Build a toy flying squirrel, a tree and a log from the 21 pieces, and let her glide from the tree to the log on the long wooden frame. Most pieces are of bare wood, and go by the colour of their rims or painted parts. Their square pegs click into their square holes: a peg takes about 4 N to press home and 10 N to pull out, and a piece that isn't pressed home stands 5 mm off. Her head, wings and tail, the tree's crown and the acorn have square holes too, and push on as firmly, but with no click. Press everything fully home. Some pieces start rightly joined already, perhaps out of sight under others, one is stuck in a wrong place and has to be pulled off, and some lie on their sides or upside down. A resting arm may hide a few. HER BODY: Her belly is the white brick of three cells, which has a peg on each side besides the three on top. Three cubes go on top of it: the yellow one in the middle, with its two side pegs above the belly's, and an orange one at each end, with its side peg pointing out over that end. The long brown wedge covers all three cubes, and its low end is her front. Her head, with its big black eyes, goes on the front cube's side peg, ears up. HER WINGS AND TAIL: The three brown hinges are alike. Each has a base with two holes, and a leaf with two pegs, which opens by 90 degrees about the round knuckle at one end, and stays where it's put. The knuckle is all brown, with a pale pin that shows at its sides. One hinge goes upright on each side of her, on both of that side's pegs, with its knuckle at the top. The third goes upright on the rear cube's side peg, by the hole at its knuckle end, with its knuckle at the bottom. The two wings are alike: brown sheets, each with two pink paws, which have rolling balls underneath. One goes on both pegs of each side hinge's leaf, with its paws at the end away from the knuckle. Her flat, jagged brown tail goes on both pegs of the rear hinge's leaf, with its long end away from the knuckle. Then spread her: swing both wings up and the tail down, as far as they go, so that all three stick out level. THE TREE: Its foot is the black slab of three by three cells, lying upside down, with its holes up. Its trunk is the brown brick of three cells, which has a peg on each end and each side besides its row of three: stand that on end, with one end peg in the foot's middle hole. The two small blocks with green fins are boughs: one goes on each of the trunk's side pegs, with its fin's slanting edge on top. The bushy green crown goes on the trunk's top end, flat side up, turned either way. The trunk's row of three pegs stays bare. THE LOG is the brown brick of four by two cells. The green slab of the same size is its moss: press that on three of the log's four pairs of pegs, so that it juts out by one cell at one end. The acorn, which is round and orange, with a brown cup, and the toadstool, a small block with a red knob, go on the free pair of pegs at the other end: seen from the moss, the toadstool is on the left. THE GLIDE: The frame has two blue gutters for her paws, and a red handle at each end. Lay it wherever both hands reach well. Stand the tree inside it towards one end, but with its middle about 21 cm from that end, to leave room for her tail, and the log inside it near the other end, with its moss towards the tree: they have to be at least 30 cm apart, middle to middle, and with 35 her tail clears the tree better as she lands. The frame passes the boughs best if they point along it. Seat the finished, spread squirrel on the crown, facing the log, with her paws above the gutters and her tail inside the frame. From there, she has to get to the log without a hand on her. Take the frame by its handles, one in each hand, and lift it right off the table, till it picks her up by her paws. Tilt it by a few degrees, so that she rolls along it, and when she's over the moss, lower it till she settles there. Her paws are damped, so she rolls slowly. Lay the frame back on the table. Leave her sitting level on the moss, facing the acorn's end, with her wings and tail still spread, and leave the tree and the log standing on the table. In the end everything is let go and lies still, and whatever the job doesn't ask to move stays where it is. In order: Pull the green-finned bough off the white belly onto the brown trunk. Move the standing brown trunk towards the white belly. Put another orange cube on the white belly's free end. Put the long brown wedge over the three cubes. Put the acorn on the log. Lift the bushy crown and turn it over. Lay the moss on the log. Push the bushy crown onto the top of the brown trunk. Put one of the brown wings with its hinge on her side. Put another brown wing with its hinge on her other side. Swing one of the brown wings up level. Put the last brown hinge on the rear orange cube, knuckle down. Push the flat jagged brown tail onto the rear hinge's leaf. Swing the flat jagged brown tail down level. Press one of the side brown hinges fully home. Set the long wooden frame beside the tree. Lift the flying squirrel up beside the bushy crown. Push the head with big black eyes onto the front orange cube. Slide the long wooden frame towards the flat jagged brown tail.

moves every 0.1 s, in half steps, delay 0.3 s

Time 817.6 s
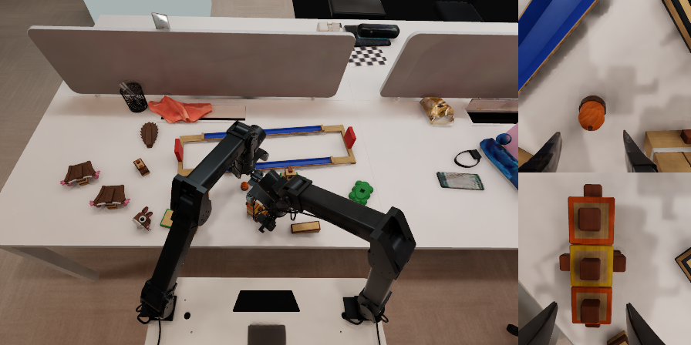C558 R511710340477596515559501581053 L489716373500600499582500442051

R525478493488540502500 L499496503
R521486495489544504500 L499496503
R520488497489544504500 L498496501
R520488497491544503500
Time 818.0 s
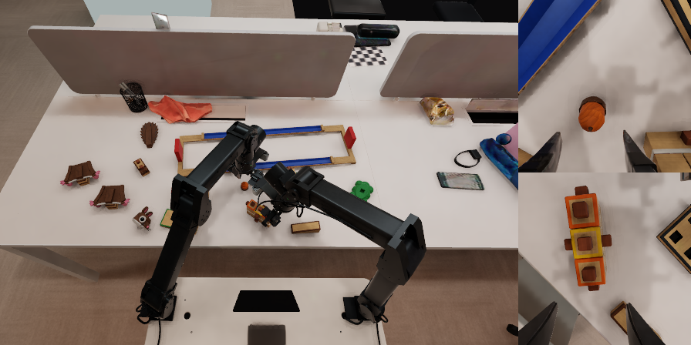C558 R516703338479597515573505568053 L489716373500600499582500443051

R520490497491544503500
R520490495491544503500
R520492497491544503500
R522494497490544501500
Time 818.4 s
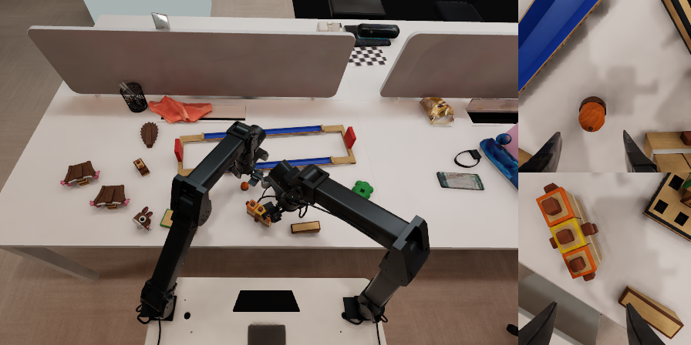C558 R519701338481597514588511546053 L489716373500600499582500443051

R522496497490544501500
R521496495490544501500
R521496495492544501500
R521498495492544501500
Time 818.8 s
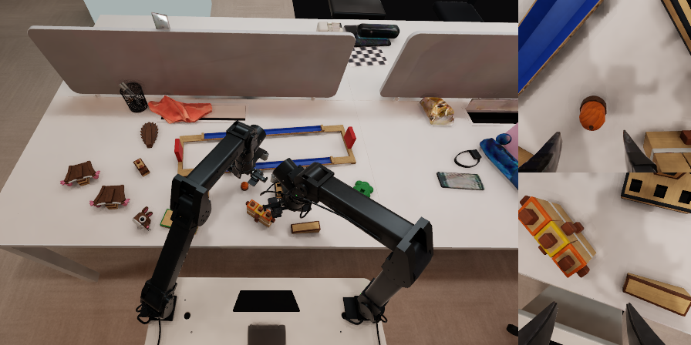C558 R522700338483598513597514520053 L489715373500600500582500443051

R522500497492544501500
R522500497492544501500
R524500496491544499500
R523502494491544499500
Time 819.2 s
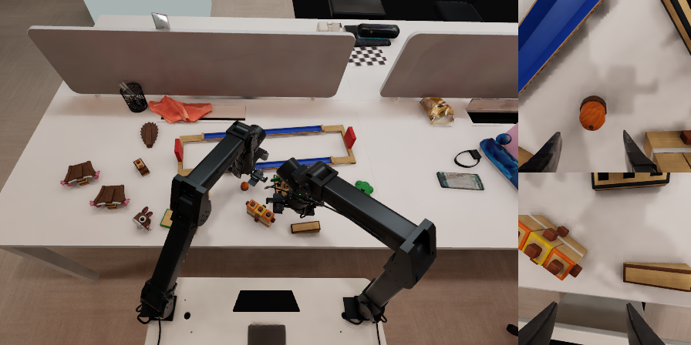C558 R525700337485598512598516493053 L489715373500600500582500443051

R523502494491544499500
R521502495491544499500
R521504495493544498500
R523506494493546498500
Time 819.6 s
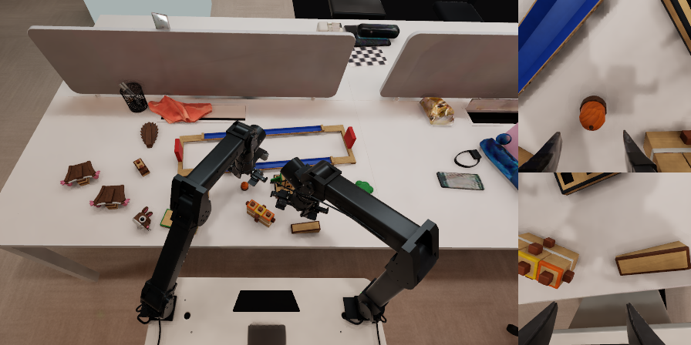C558 R528700337487599510593515466053 L489715373500600500582500443051

R524506496493546498500
R524506496492544496500
R523506494492544496500
R523508492492544496500
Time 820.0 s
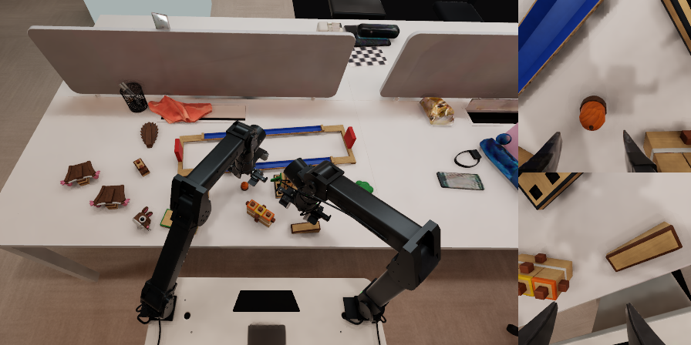C558 R532701336490599509580513442053 L489715373500600500582500443051

R523510492492544496500
R523508494492544496500
R523508494494546496500
R523510492494546496500
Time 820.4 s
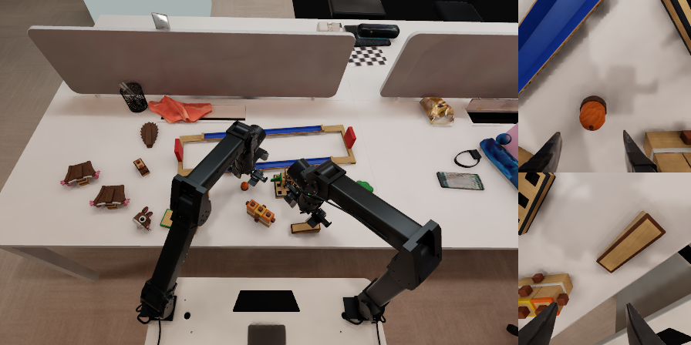C558 R535703335493600506562509422053 L489715373500600500582500443051

R523512492494544496500
R523514494494544496500
R521514495494544496500
R520520495496542495500
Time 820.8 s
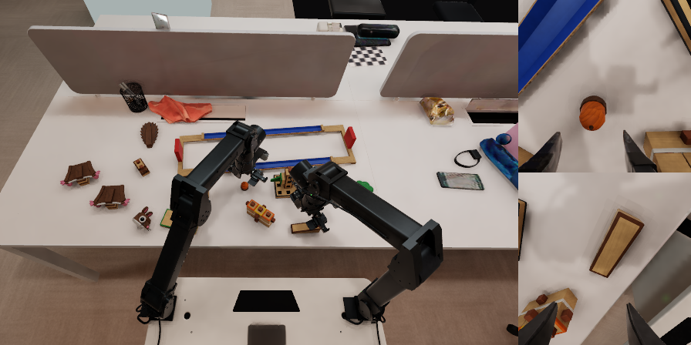C558 R537705335495600504541506409053 L489715373500600500582500443051

R515526495496534495500
R514526497496528495500
R510516499499518496500
R508514497499510496500
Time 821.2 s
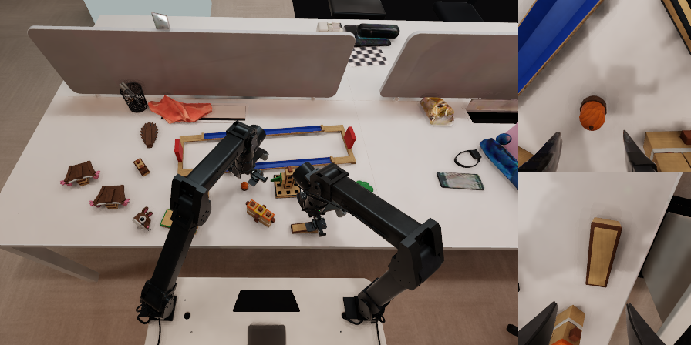C558 R540708334497600501517502401053 L489715373500600500582500443051

R506514498499504496500
R506516498
R506518498499504496500
R506518498
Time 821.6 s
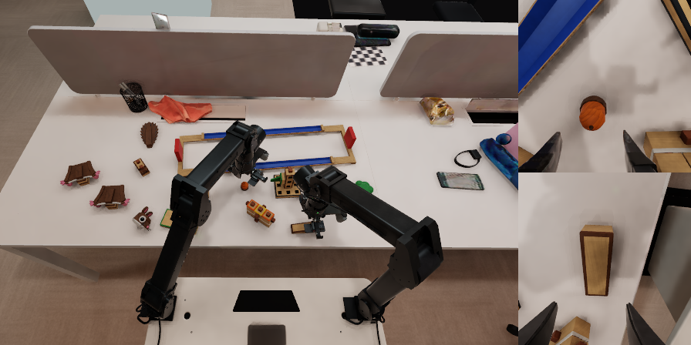C558 R541711333498600500507501400053 L489715373500600500582500443051

R506516500
R506510500
R506504498
R506502498
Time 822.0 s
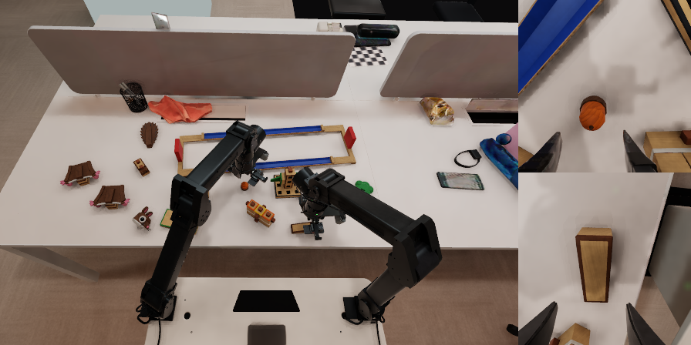C558 R541714333499600500506500400053 L489715373500600500582500443051

R506502498
R506502498
R506502498
R505502496
R503500497
hold
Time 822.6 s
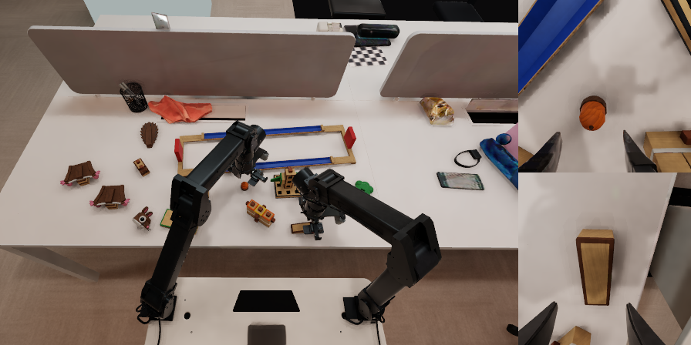C558 R541715334499600500506500400053 L489715373500600500582500443051

hold
hold
hold
R500516500 L498518501499488498500
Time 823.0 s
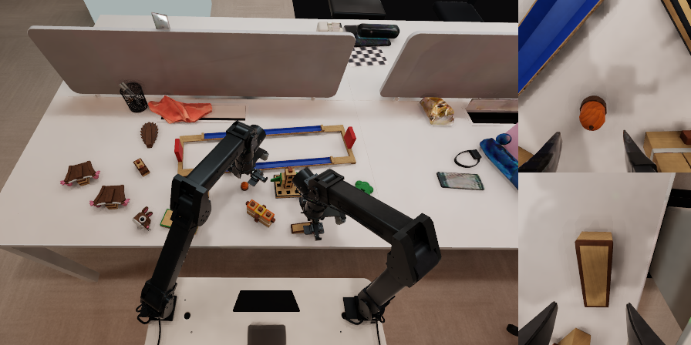C558 R542715333500600500505500400053 L489715373500600500582500443051

R500534500 L498534501499478498500
R499528503 L501526504499484498500
R498524505 L504522505501492497500
R497524503 L503526503
R499526503 L504528501
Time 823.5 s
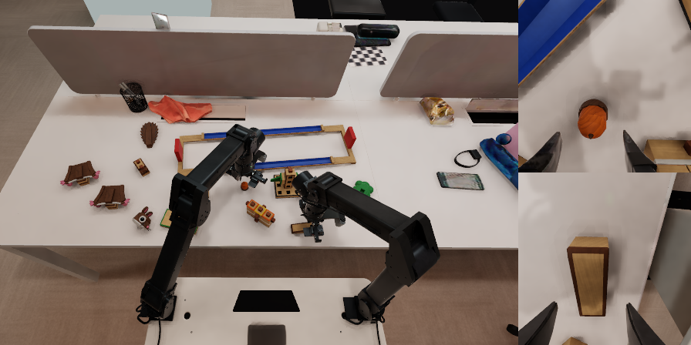C558 R542718333501600499505499400053 L488719373499600499586500449051

R499520504 L505520502
R499518503 L504518501
R499518503 L503518501
R499518503 L502518499
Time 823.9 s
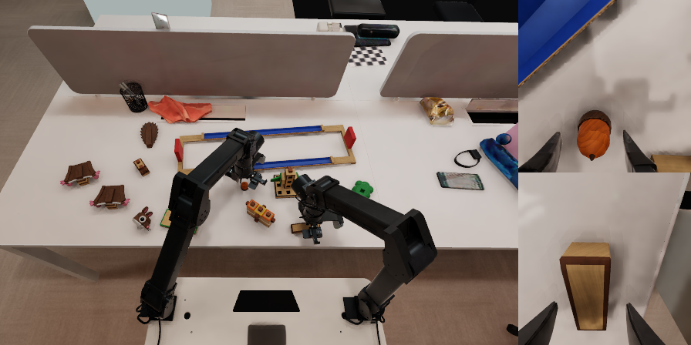C558 R542723333500600499505499400053 L488723374500600500587500451051

R499514503 L504516501
R499510503 L504514499
R499510503 L502512499
R499506503 L502512499
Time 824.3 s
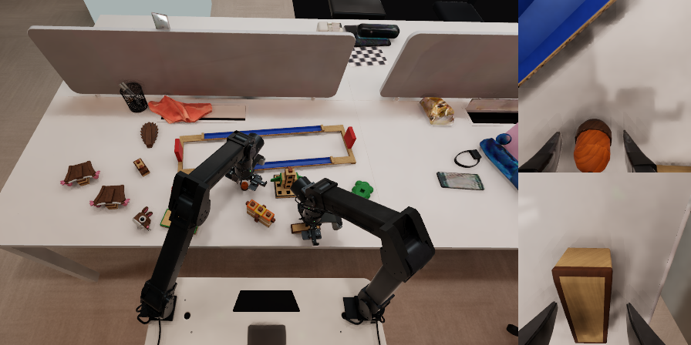C558 R542726333500600500505499400053 L488726374500600500587500451051

R499504503 L502506499
L502506499
L502506499
L504506499
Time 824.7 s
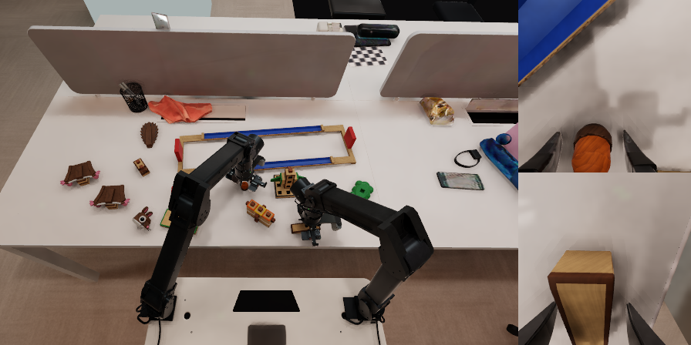C558 R542727333500600500505500400053 L488727374500600500587500451051

L502506499
L502504499
hold
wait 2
R500500500500500500460 L500500500500500500460
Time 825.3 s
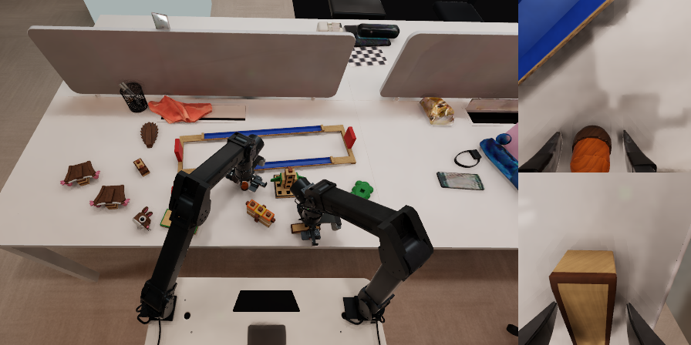C558 R542727333500600500505500400053 L488728374500600500587500451051

R500500500500500500460 L500500500500500500460
R500500500500500500461 L500500500500500500462
R500500500500500500470 L500500500500500500471
R500500500500500500470 L500500500500500500471
R500500500500500500470 L500500500500500500471
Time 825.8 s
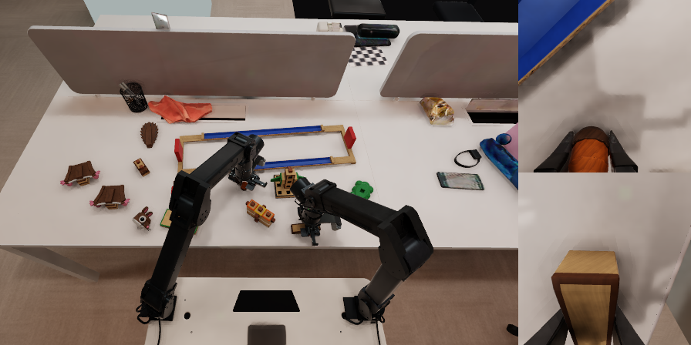C558 R542727333500600500505500400031 L488728374500600500587500451029

R500482500 L500484500
R500464500 L499468498
R494442502500492500490 L487448500500498500490
R491428505500484500490 L478436499500496500490
R487442505500474500490 L458436506502490499490
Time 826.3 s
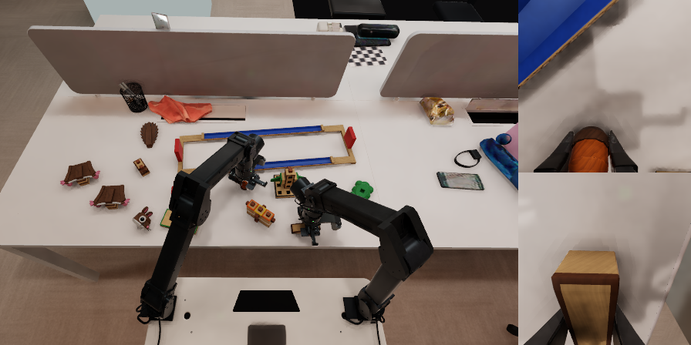C558 R542725334500600500505500400031 L489725374501600500587500451029

R487460505500470500490 L440442510502486499490
R487472505500470500490 L436452511502484499490
R486478507500470500490 L435460507502484499490
R483480506500468500490 L432464506502484499490
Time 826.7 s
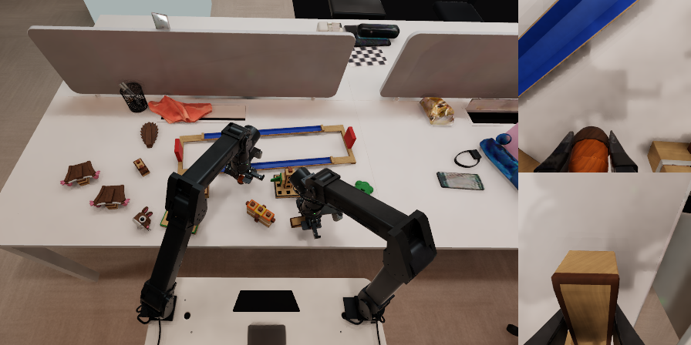C558 R540715335499600501515501401031 L484717375501600501589499455029

R483480506500468500490 L434468504502484499490
R483480506500468500490 L429474503502482499490
R483480506500468500490 L426478500502482499490
R483482506502470499490 L430480501502482499490
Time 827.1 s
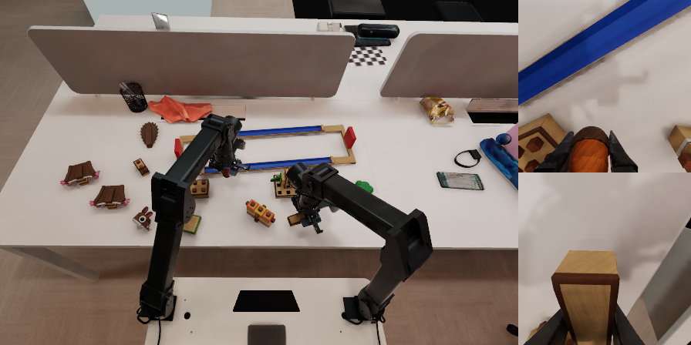C558 R537711337499600501533501406031 L471710378501600502594499465029

R483482506502470499490 L430482499502482499490
R483482506502470499490 L427486496500480500490
R486482507502470499490 L430488494500480500490
R485484505500468500490 L429494490500480500490
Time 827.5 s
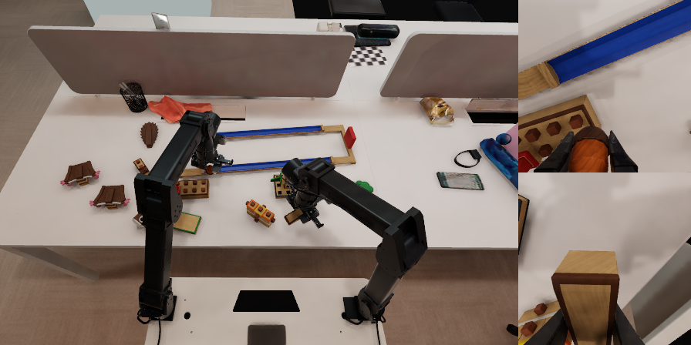C558 R533708339499600502552502415031 L455706378501600502598500479029

R485484505500468500490 L426500487500480500490
R484484503502470499490 L430502488500482500490
R482484504502468499490 L435514489500482500490
R480482505502466499490 L438526485500482500490
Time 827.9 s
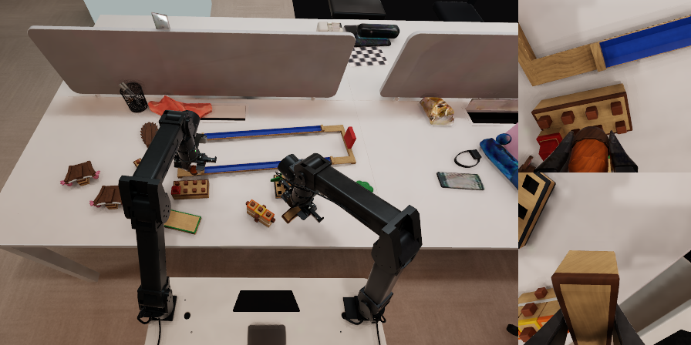C558 R531705340499600502567502426031 L441706376501600501600499492029

R485486505502470499490 L449524488500486500490
R484484503502466499490 L469524496501492502490
R480484505502460499490 L485528499
R477482506502456499490 L496518499
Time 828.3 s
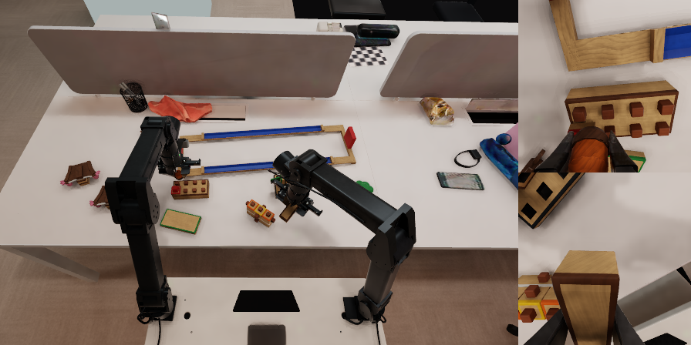C558 R527703341498600502580503440031 L429711373501600499600499504029

R479482505501454497490 L496504501
R478484503501454497490 L498496501
R478486503501454497490
R478488503502454499490 L497496499
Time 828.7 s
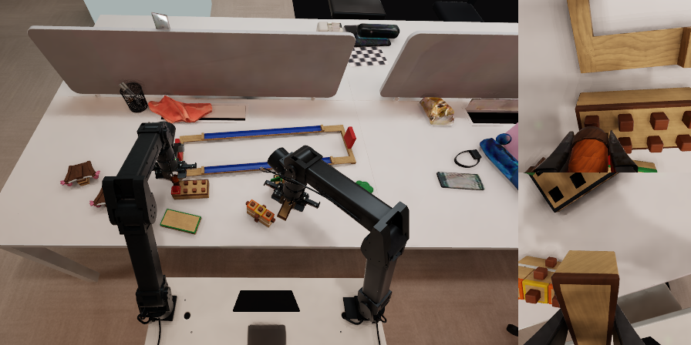C558 R524700343498600503592503461031 L427715373500600500600500505029

R480488503502454499490 L497496499
R477488501501454497490
R477490500501454497490
R478492499499454498490
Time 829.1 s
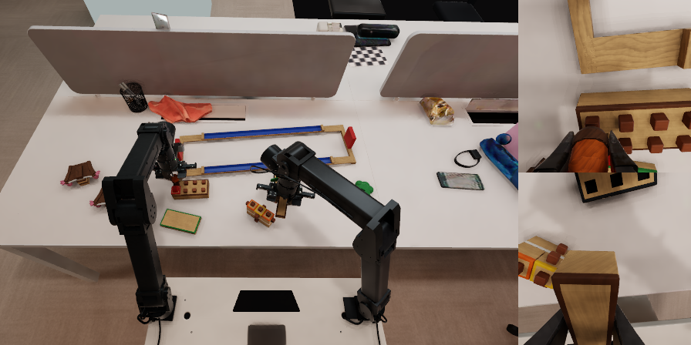C558 R520699344498600502599503488031 L427714373500600500600500505029

R479492501500454500490
R477492501500454500490
R476494498500454500490
R475496496500454500490
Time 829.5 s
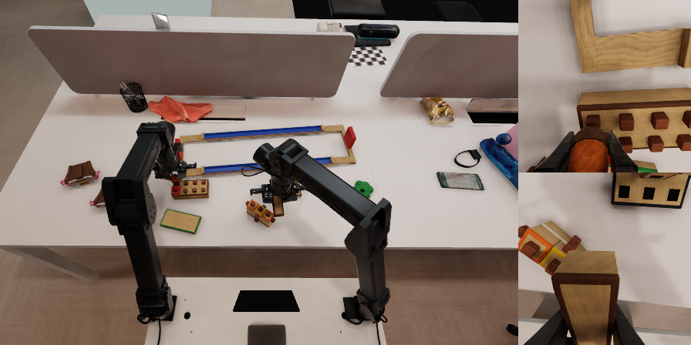C558 R516698345498600502599501516031 L427714373500600500600500505029

R476496498500454500490
R476498498500456500490
R476500498499456498490
R475502496499454498490
